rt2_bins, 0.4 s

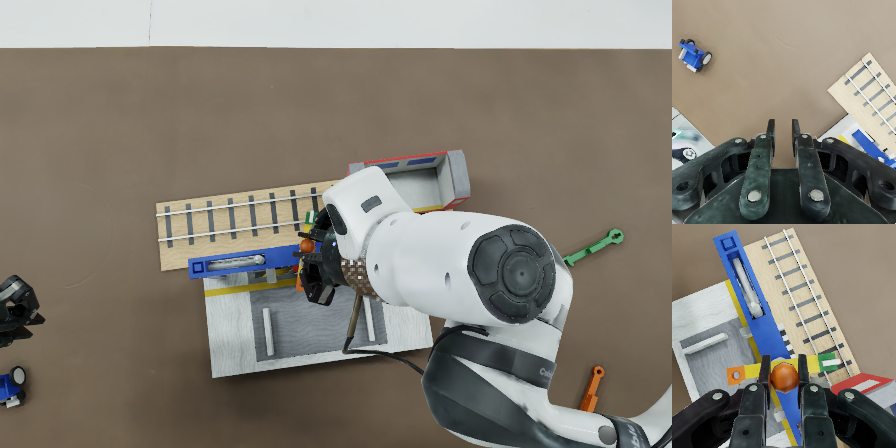R 518 48 254, 14 48 -87, 96 -27 1, 22. L 416 403 261, 0 0 -100, 80 -61 0, 19. Camera 454 15 873, 15 -1 -99, 0 -100 1

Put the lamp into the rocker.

0 128 129 125 127 126 127 254 127 127 127 128 128 128 198
